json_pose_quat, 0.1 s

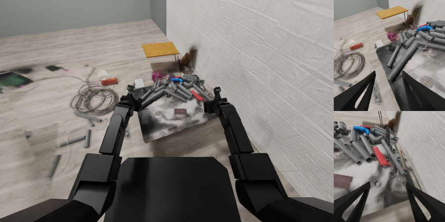R 596 -252 106, 75 -1 -66, 11 -99 13, 81. L 610 212 129, 83 -5 -56, -14 -98 -13, 60. Base. Camera 219 24 640, 52 -1 -86, -1 -100 0
{"right": {"position": [0.596, -0.252, 0.106], "rotation": [0.037, 0.909, 0.076, 0.409], "gripper": 0.081}, "left": {"position": [0.610, 0.212, 0.129], "rotation": [0.024, -0.877, 0.094, -0.471], "gripper": 0.060}, "base": [0.000, 0.000, 0.000]}

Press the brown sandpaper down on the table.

{"right": {"position": [0.595, -0.245, 0.105], "rotation": [0.027, 0.917, 0.103, 0.385], "gripper": 0.075}, "left": {"position": [0.605, 0.181, 0.125], "rotation": [-0.003, -0.876, 0.129, -0.465], "gripper": 0.051}}
